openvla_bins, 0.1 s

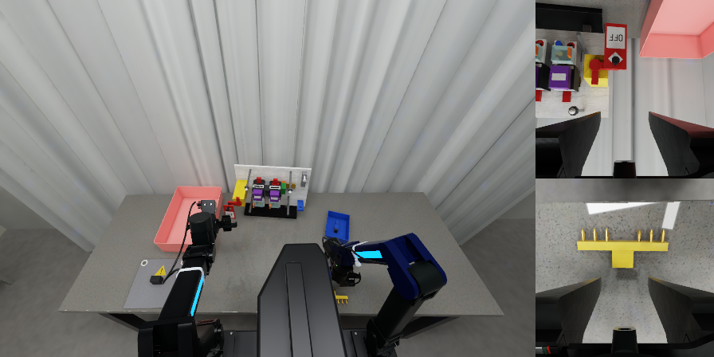R 260 420 878, 1 73 68, -100 -1 3, 51. L -192 140 830, -2 -31 95, -100 4 -1, 54. Camera 996, -1 -70 -72

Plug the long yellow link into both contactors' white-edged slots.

128 136 131 129 128 128 160 128 128 128 128 128 128 168
